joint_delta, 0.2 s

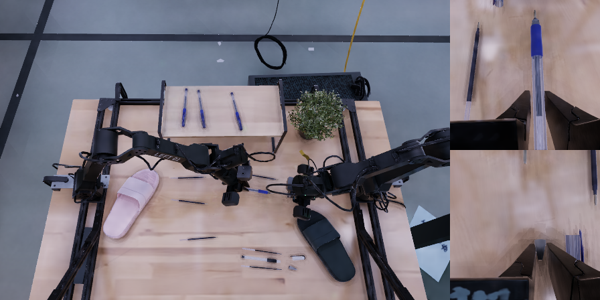R joints 7 74 24 -16 8 16, -7 -211 22, 9 42 -90, 98 -18 1, 7. L joints 7 121 76 -8 15 9, 9 -59 48, -19 -61 -77, -98 18 10, 9. Camera -300 20 1051, 41 -1 -91, 0 -100 1

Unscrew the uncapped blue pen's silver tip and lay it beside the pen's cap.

R497515489523495496493 L481491485516443516491
